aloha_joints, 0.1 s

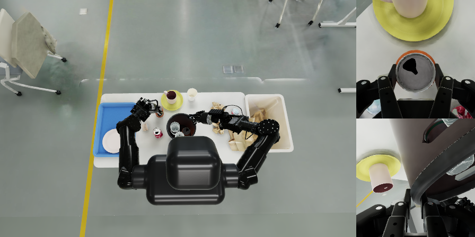R joints 73 -37 -14 93 -77 5 4, 372 -51 246, 30 70 -64, -70 62 36, 15. L joints -76 5 44 -34 -109 23 25, 475 174 104, 27 -26 -93, -69 -72 1, 58. Camera 11 32 1375, 29 0 -96, -1 -100 0
[-1.318, 0.086, 0.774, -0.591, -1.907, 0.397, 0.440, 0.66, 1.278, -0.648, -0.249, 1.623, -1.350, 0.081, 0.065, 0.18]

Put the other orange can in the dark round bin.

[-1.316, 0.085, 0.774, -0.582, -1.905, 0.397, 0.445, 0.59, 1.278, -0.648, -0.249, 1.623, -1.350, 0.081, 0.065, 0.13]
